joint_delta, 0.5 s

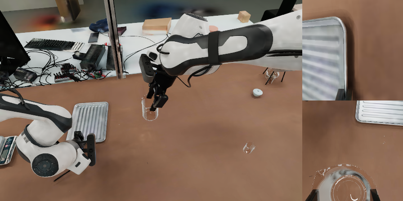R joints 43 14 -9 -111 29 133 -73, 501 -99 246, -1 37 -93, 100 1 -1, 64. L joints -8 33 -25 -127 125 151 -47, 515 216 20, 65 -7 -76, -76 9 -65, 5. Camera 0 0 810, 67 -13 -73, -20 -98 0

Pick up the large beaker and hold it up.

R499509498515501493498460 L498497496497489498506495
